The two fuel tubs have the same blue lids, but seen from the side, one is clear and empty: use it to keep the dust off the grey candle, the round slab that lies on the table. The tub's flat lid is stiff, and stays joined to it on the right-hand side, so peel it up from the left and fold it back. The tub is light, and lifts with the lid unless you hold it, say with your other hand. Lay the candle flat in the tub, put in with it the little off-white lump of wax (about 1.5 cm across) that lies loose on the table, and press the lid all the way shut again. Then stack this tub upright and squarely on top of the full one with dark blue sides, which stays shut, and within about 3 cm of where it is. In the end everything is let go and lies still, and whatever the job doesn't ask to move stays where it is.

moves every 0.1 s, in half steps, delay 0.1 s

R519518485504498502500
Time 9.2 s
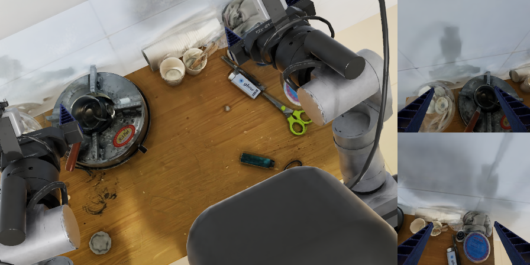C580 R522722347455557569582496557104e578717254 L423722299477556579596499529104e459719196

R537534470506498506500
R550544463504500505500e585488419
R547542464506500506500e597474423
R546544461506498506500
R546544461504498505500
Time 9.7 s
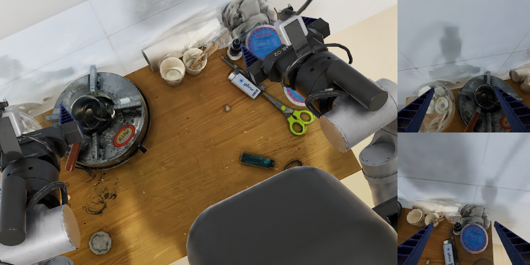C580 R531729340451551571582498558104e593714238 L423722299477556579596499529104e459719196

R550544463504498505500e569454431
R550548463504498505500e575444438
R548548462505498503500
R546546461504498505500
R547548459504498505500
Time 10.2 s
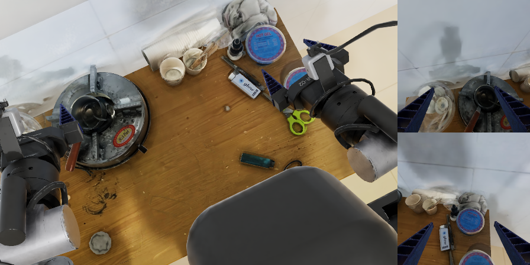C580 R542739331447543573580498560104e609703222 L423722299477556579596499529104e459719196

R548548462504498505500
R546548461504498505500
R549550460504498505500
R544550460503498504500
R544550460504498502500
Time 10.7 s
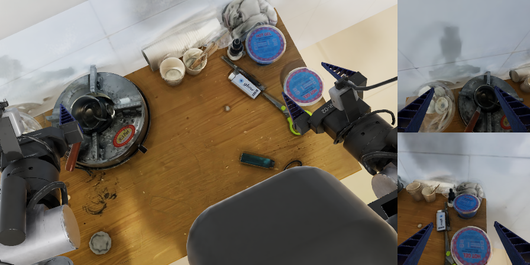C580 R553750322443535574579499561104e623688221 L423722299477556579596499529104e459719196

R544546460504498505500
R542544461504498505500
R524528477
R518524483502498501500
R519518485504498502500
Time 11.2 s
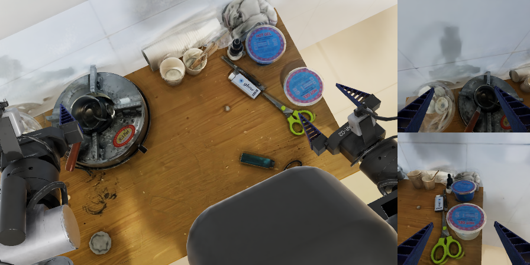C580 R562759314441530575579500562104e630681229 L423722299477556579596499529104e459719196

R521522482502498501500
R515516485503498504500
R513514489
R509512491
R508508493
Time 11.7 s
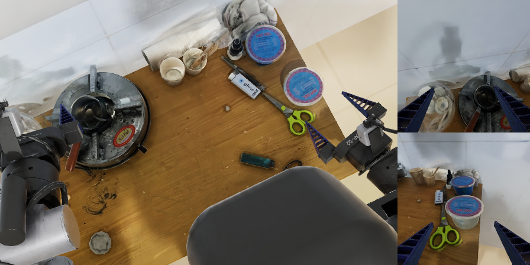C580 R567763311440528575578500563104e631682232 L423722299477556579596499529104e459719196

R507506495502498501500
R507506495
R507508495
R505506496502500501500
R501502498
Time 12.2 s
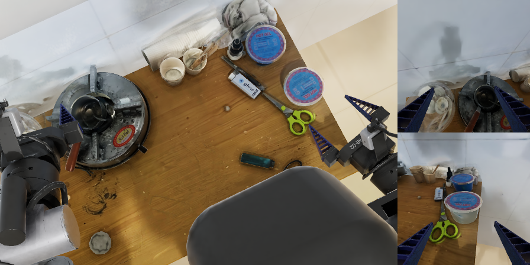C580 R569764310439527575578500563104e630682233 L423722299477556579596499529104e459719196

hold
hold
hold
R485516519500496500500
R470532538500494500500
R470534543500494500500
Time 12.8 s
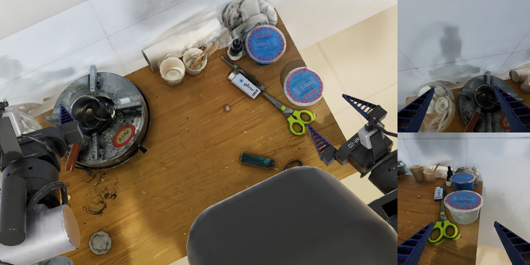C580 R567767312438526574577500564104e629685234 L423722299477556579596499529104e459719196

R474524536
R477516531
R477512526
R488508514
R490506510
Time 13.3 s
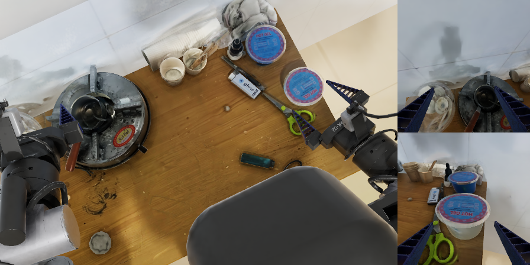C580 R561771320437526573575500566104e625692241 L423722299477556579596499529104e459719196

R489506512
R488504514
R492504511
R493504510
R493504510
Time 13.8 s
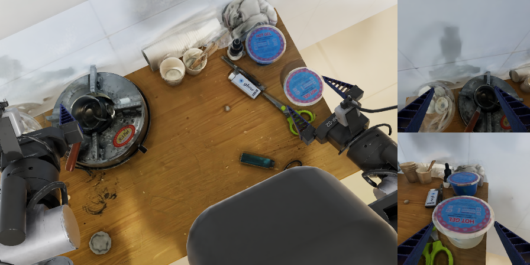C580 R558772322436526573575500566104e624694242 L423722299477556579596499529104e459719196

R493504508
R493504508
R497504505
R498502504500500500460
R500502500500500500460
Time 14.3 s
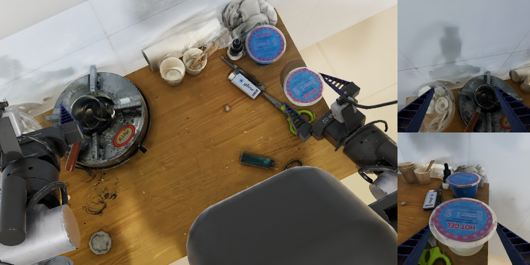C580 R557773324436526573575500566097e623695243 L423722299477556579596499529104e459719196

R500502500500500500471
R500502500500500500487
R500502500500500500488
R501502498500500500488
hold
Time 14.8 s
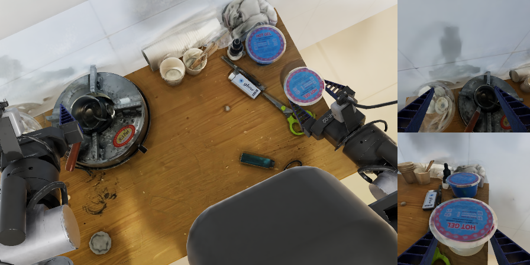C580 R557773325436526573575500566075e623695243 L423722299477556579596499529104e459719196

hold
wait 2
R497482496 L524514486500510500486
R492462493 L547528473497518501486
R490444497 L556536464497520501491e485490419
R493460501 L539522478500514500500e466484434
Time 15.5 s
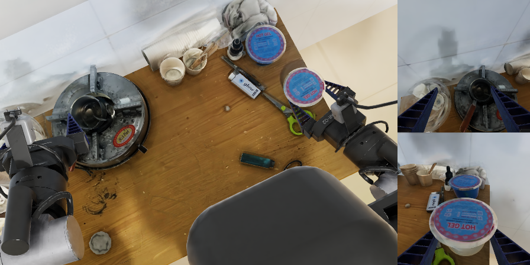C580 R556771323437527572575500566075e624693241 L428724296482557580597500522091e460719192

R477476488502492501490 L539526474497514501484
R455486473500482500490 L552528471497520501485
R444486465500478500490 L558536463496522500491e492480434
R461488479502486501490 L537522474498514499500e486482454
R461492476502486501490 L538524475498514499484
